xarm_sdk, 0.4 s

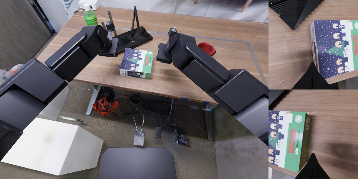R 629 -108 89, 41 20 -89, -4 -97 -24, 0. L 659 109 95, 33 -33 -88, -28 -93 24, 0. Base. Camera 219 24 516, 50 0 -87, -1 -100 0
right.set_servo_cartesian([629.1, -108.5, 89.0, -164.8, -22.6, -8.6])
right.set_gripper_position(0)
left.set_servo_cartesian([659.1, 109.4, 95.1, 164.6, -23.4, -10.5])
left.set_gripper_position(0)
base.move(0.0, 0.0, 0.0)

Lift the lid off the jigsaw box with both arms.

right.set_servo_cartesian([639.0, -96.6, 70.7, -165.0, -21.3, -9.9])
left.set_servo_cartesian([676.1, 97.0, 77.0, 164.1, -21.7, -10.6])
